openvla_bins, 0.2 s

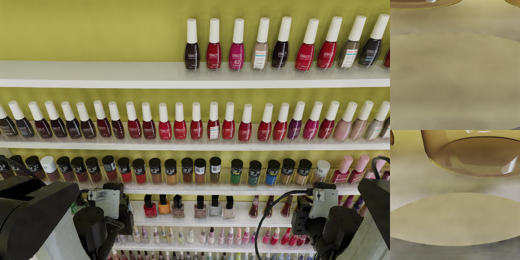R 281 182 684, 1 -40 92, 100 1 -1, 15. L -192 184 699, 9 -42 91, 100 4 -8, 16. Camera 503, -1 -78 -63

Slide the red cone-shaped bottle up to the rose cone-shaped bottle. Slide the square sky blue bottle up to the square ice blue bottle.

140 133 124 128 128 126 17 108 133 128 124 130 131 5
